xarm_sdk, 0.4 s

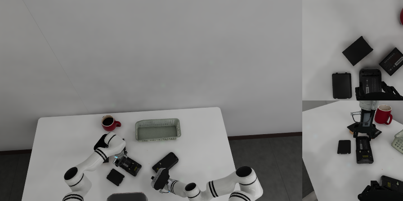R 259 -35 91, 33 48 -82, 83 -56 0, 0. L 373 142 45, 0 0 -100, 84 -55 0, 57. Camera 71 -19 1275, 49 -1 -87, -3 -100 0
right.set_servo_cartesian([258.5, -34.8, 90.7, 179.7, -35.4, 56.3])
right.set_gripper_position(0)
left.set_servo_cartesian([373.4, 142.0, 45.3, -180.0, -0.2, 56.8])
left.set_gripper_position(777)

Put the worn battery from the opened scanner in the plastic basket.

right.set_servo_cartesian([258.5, -34.8, 90.8, 179.6, -35.3, 56.4])
left.set_servo_cartesian([373.4, 139.8, 45.6, -180.2, 0.0, 57.0])
left.set_gripper_position(770)
